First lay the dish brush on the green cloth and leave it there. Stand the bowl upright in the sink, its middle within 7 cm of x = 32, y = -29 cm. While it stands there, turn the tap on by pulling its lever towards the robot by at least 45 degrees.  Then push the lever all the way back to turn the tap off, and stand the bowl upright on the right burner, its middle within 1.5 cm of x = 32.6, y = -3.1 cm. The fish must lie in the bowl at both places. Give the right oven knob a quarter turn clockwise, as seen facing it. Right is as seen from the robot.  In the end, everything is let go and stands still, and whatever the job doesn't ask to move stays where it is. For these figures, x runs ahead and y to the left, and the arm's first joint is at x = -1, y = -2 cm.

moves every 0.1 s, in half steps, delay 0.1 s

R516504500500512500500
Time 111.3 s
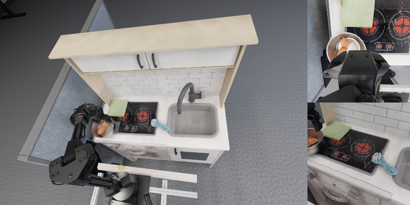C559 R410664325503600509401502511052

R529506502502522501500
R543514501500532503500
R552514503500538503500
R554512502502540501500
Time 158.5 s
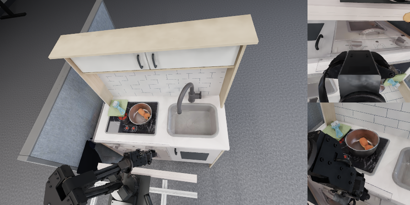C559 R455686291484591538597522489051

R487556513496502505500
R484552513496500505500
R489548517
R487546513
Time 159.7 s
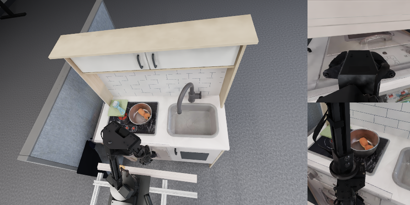C559 R450705295482592534596524487051

R505512517
R503512515
R506506512503502500460
R506502512504502498460
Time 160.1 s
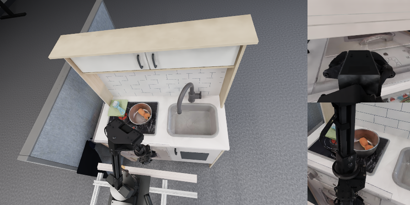C559 R451707296484593534596523483039

R501498511506498499461
R500498510506496499462
R500498513506496499461
R500498513506496499490
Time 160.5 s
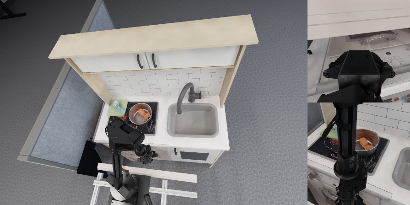C559 R451707296484593534596523483040

R500498510
R500498510
R500498510
R500498510
R500498510
R500498510
R500498510
R498498509506498512490
R498498512507498523490
R500498510511498532490
R500498510510498536490
R500498510510500539490
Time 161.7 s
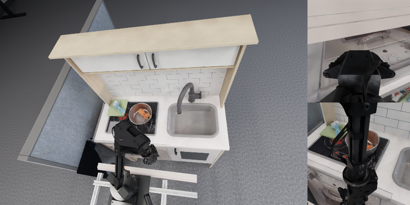C559 R450707296466587536590542484040

R498498512510500539490
R498496512510500539490
R500498510510500539490
R498498512510500539490
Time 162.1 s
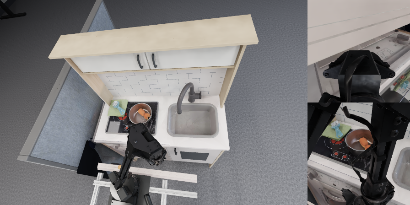C559 R450706296445574539576564486040

R498496512510500539490
R500496513510500539490
R500496510509500540490
R500496513510500539490
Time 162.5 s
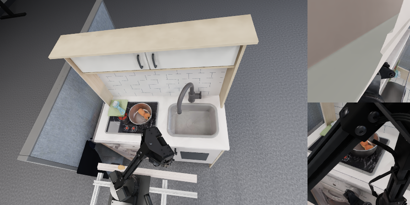C559 R449705296428555542555583488040

R500496513510502539490
R498496512510502539490
R501496511510502539490
R503496512508502537490
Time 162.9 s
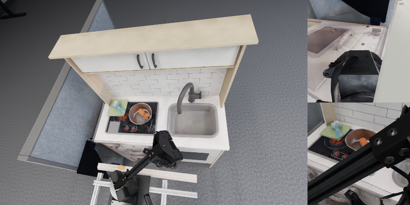C559 R449704296416531544531595491040

R500496513508502537490
R503498512510502536490
R503496512508502537490
R503496512508502537490
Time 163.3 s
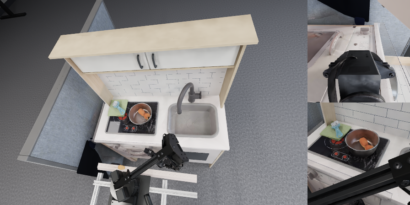C559 R449702296411506545504600494040

R503498512510504536490
R503498512510504536490
R503498512510504536490
R503498512507504521490
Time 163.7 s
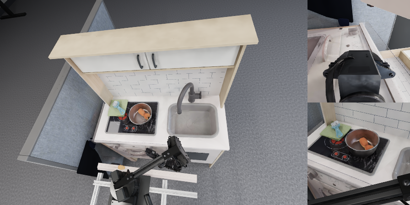C559 R450701296413480545476597498040

R502500514505504504490
R503500512504504498490
R503500512505504497490
R504500514505504497490
R504500514505504497490
R503500512504504498490
R503500512505504497490
R503500512505504497514
R504498514505504497509
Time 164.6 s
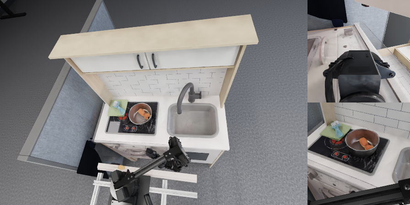C559 R450701296414477545473596499040

R503500512504504498508
R505502507
R506500505
R506500502
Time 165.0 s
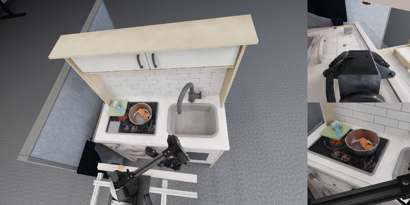C559 R449701298414476545474596501048

R501500486501488498500
R498500473500476500500
R503500464500470500500
R509500463500470500500
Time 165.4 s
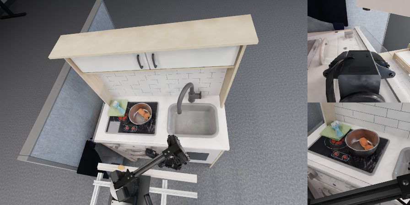C559 R449701294409476534474597499048

R507500478500482500500
R514500488498494499500
R520500491
R525500492
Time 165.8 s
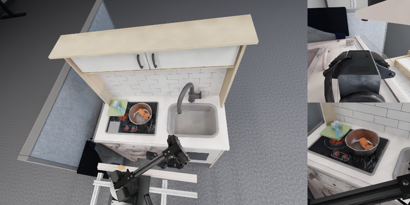C559 R451701291407476526474597497048

R522498492
R518498494
R516500492
R516500492
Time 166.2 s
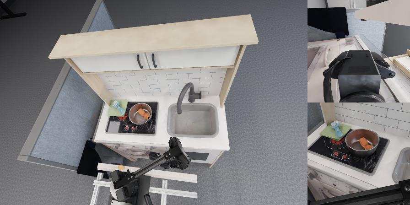C559 R455701290407476526474597497048

R516500492
R511500493
R505500494
R501500496
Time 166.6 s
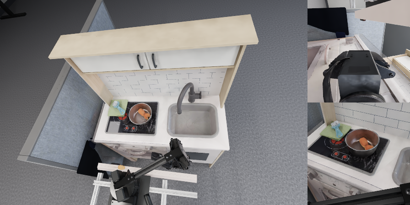C559 R457701290407476527475597497048

R501498496
R501498496
R501500496
hold
hold
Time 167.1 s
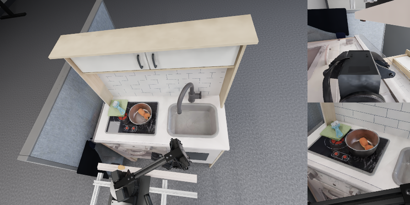C559 R457701289406476526475597497048

hold
hold
hold
hold
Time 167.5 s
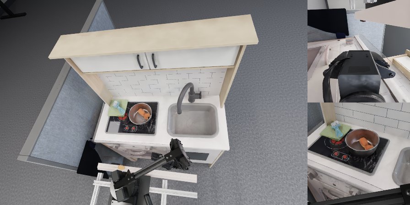C559 R457701289406476526475597497048

hold
hold
hold
hold
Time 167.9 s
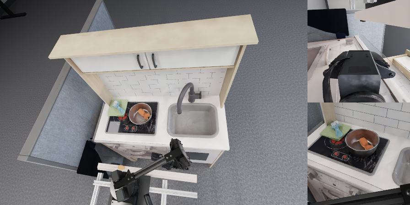C559 R457701289406476526475597497048

hold
hold
hold
hold
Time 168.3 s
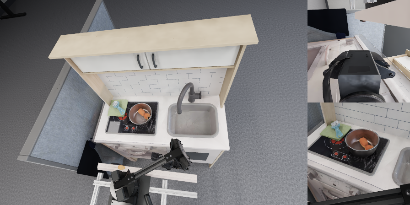C559 R457701289406476526475597497048

done
